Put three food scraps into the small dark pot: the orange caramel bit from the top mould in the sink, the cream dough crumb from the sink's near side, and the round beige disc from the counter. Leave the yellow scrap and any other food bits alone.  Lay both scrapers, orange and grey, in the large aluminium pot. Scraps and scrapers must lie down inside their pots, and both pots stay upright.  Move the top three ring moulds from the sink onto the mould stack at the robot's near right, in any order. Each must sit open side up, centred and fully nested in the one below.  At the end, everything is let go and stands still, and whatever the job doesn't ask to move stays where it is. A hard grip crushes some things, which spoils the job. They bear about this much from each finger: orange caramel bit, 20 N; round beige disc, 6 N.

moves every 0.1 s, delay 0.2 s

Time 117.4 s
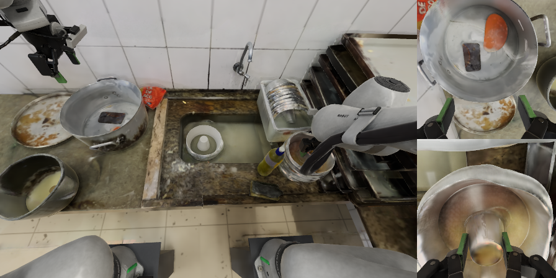C559 R608650326501600500600499504050e579516234 L392602371499600500495500400090e424520256

hold
R500499501501500500514
R500499500500500500514
R500493500500500500514
R499488499500500500507
R498476500
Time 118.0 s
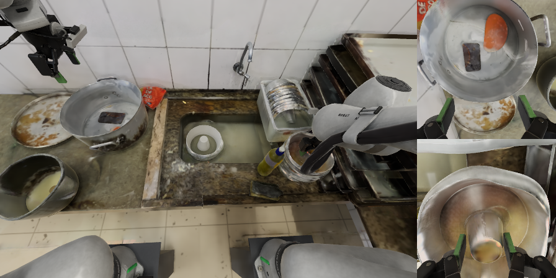C559 R608649327501600500600499504061e579516233 L392602371499600500495500400090e424520256

R496470500
R489461503
R483457505
R474458508499500500500
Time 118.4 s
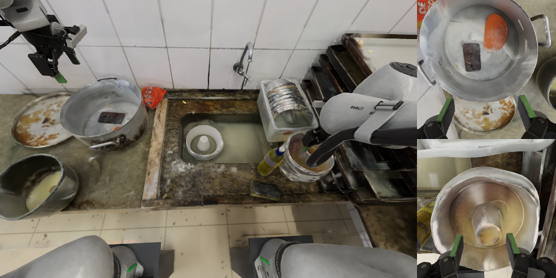C559 R606638327500600501600500504064e578516226 L392602371499600500495500400090e424520256

R470461510500500501500
R482480506
R496495501
R504505498
